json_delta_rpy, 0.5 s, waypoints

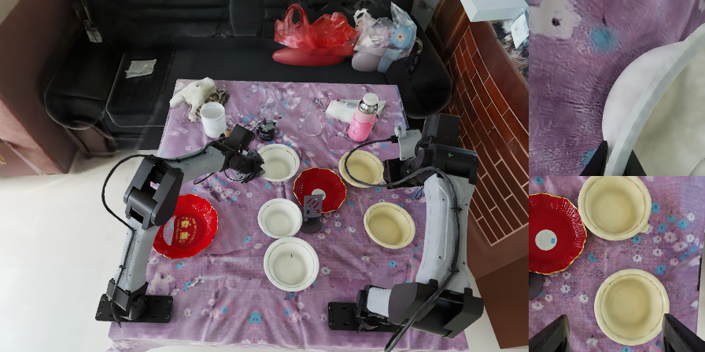R 289 -358 283, 48 0 -88, 13 -99 8, 57. L 442 -12 41, 28 -50 -82, 43 -70 58, 9. Camera -155 -43 948, 54 2 -84, 4 -100 0

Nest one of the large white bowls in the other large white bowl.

{"right": {"position": {"x": 17.3, "y": 4.0, "z": -39.6}, "rotation": {"roll": -11.1, "pitch": 0.3, "yaw": 17.1}, "grip": 0.57}, "left": {"position": {"x": -48.8, "y": 22.0, "z": 65.4}, "rotation": {"roll": -0.3, "pitch": -0.9, "yaw": -8.7}, "grip": 0.08}}
